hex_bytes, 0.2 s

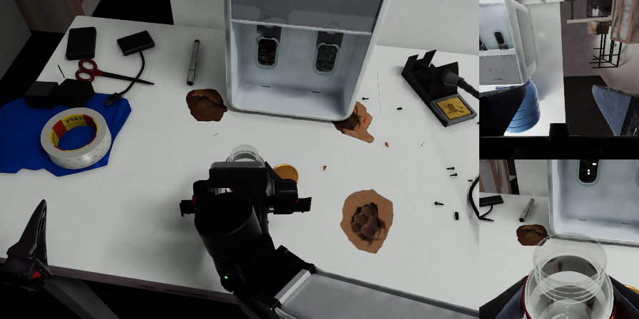R 8 503 332, 0 29 96, 100 -2 1, 61. L -269 411 228, 21 0 98, -97 -6 21, 88. Camera 611, 0 82 57, 100 0 0

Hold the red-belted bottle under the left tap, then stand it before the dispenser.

77B87378B7FC7FF805C6B800800800800800800000
